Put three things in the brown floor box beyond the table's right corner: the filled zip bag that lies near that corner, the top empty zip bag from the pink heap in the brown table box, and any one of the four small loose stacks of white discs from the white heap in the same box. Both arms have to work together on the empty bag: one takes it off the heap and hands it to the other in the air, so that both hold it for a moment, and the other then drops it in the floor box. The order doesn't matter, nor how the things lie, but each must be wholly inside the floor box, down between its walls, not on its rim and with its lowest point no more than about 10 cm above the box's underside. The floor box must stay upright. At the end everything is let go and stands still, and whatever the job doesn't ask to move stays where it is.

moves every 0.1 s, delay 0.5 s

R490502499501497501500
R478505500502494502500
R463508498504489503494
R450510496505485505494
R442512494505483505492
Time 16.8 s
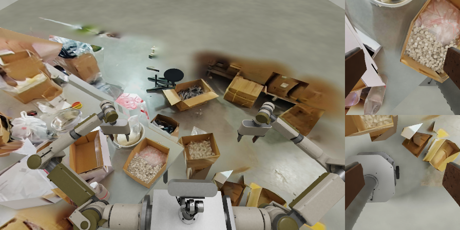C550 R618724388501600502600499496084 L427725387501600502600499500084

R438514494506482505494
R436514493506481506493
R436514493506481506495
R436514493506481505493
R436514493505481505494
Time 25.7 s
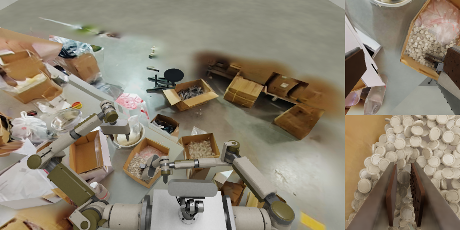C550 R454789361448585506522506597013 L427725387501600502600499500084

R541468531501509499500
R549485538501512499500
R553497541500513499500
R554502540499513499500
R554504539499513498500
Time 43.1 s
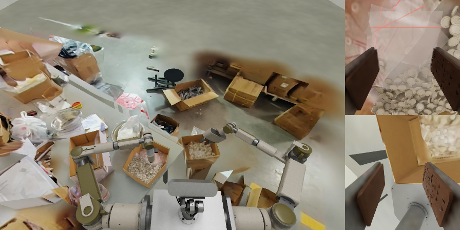C550 R566791424449586507585551492040 L469783386501600500525500403055

R482472491500497502495 L541495516503504482500
R479474490500497501495 L545500516503504482500
R477477489500498501500 L547502517502504482507
R475479489 L547503517502504482500
R474483490500498501500 L547503516502504482500
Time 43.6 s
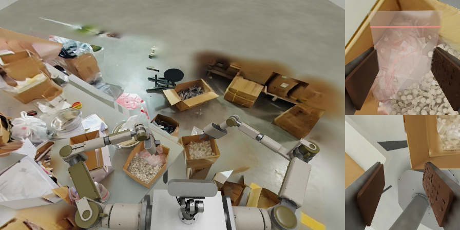C550 R560771419444583502583556499040 L484766394534594504517498401056

R473485490 L547502516503504482500
R476489490 L543503515502504484500
R479491491 L540504513502504485500
R485494494 L529502509501502489500
R489496496 L519502506500501493500
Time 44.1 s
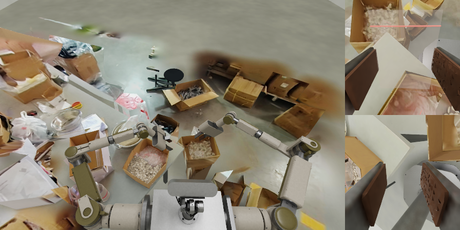C550 R548759413443582499582557502035 L510766403565576504508498400057

R494498498 L510501503500501497500
L502501500
hold
hold
hold
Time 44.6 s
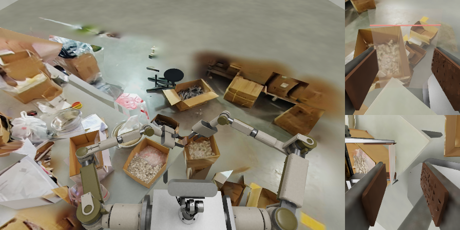C550 R538755410443582498582557502035 L528767410582558502502501400057

R496506500
R492512499
R488517499500500500492
R486521499500500500492
R488518498499500500495
R490514498
R495508499500500500475
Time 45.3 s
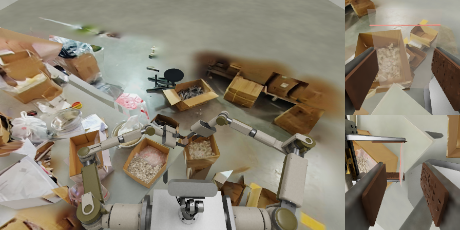C550 R536757410443582499582557502035 L528767410582557502502500400057

R499502499500500500475
hold
hold
hold
hold
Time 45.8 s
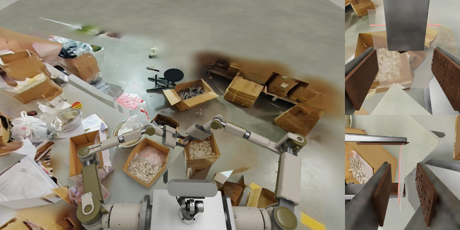C550 R530764409443582498582557502004 L528767410582557502502500400057

hold
hold
hold
L500500500500500500516
L501500500500500500516
L500500500500500500505
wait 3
R508503506500500499498 L494496499
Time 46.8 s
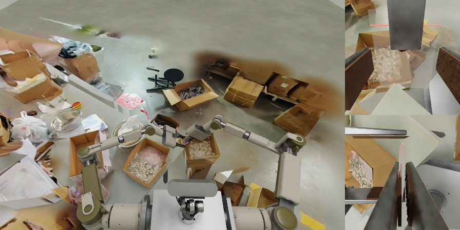C550 R530765409443582498582557502003 L528767410582557502502500400073

R517506510500501499498 L488492499
R529510518500503498498 L478486499
R539513524500504498498 L471481498500499502500
R545516527500504498498 L463480495500498506500
R548519528500505497498 L458479492499497509500
R543528527500506497498 L457480489499496512500
R538537524501506496498 L457482486499495514500
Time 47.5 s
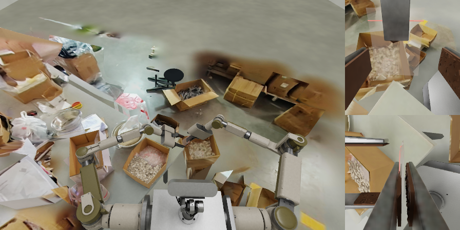C550 R537767414444583500583556500003 L524764409582557501502499400073

R527547519501507496498 L457482484499495515500
R518553514501507496498 L457483485499495515500
R509557508501506496498 L458483485498495515500
R502560504502506496498 L457482484498495515500
R499562502502507496498 L458482484499496515500
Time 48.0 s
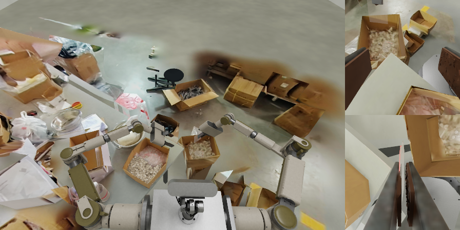C550 R561780428449586505586551493003 L502754403569572504508498400073

R499561502501506496498 L458483485499495514500
R498555500501504497498 L464485487499496513500
R498550499501503498498 L469487488499497511500
R499542498 L478490491499497508500
R499535498 L486493494499498505500
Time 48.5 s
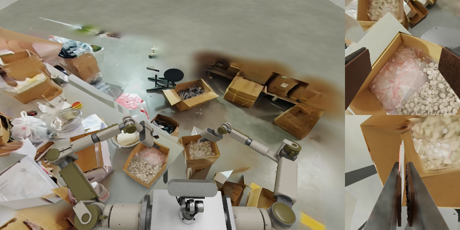C550 R566810434457589515588545483003 L478746394544590506518498402073

R499528499 L493497498
R499523499
R499512499
R500503499
hold
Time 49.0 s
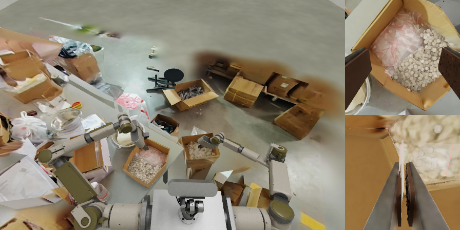C550 R566834435461590519588542479003 L463740388526596506524500403073

hold
R499500500500501500538
R500500500500501500538
R500500500500500500521
hold
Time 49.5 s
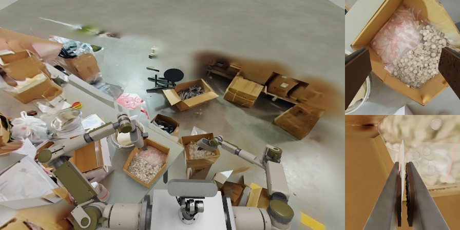C550 R566841435462590519588542479003 L462740388525597506524500403073

hold
hold
R504492498
R508483496
R511474495
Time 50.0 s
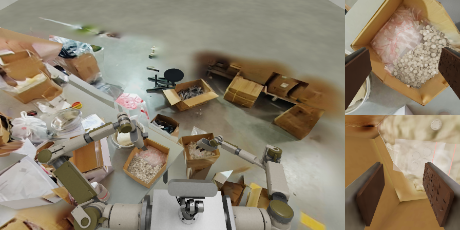C550 R566840435462590519588542479040 L462740388525597506524500403073

R513466495
R510457496501499498500
R506450497501498497500
R501445498502497497500
R498444499502496496500
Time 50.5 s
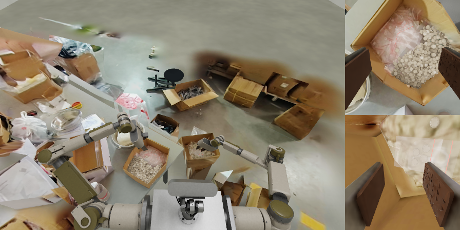C550 R567834433461590519588542479040 L462740388525597506524500403073

R497447499502496496500
R498451500502497497500
R498464500502498498500
R498475501501499498500
R499488500
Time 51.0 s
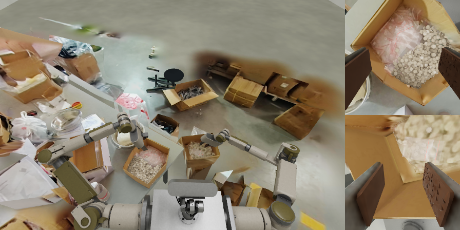C550 R570808430466592518591537483040 L462740388525597506524500403073

R499498500
hold
hold
hold
hold
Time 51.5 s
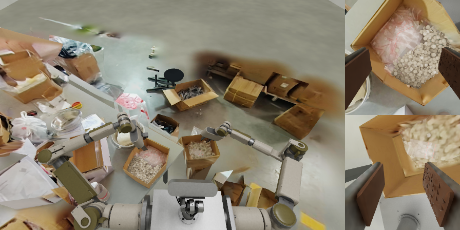C550 R569792429469593519593533487040 L462740388525597506524500403073

hold
hold
hold
hold
hold
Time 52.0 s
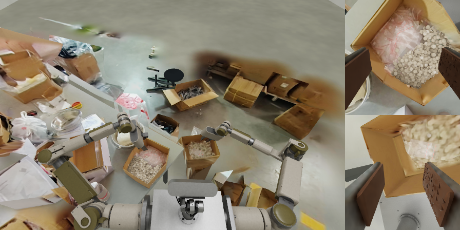C550 R569792429469593519593533487040 L462740388525597506524500403073

hold
hold
hold
hold
hold
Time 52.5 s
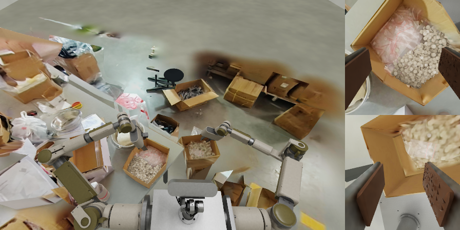C550 R569792429469593519593533487040 L462740388525597506524500403073

done
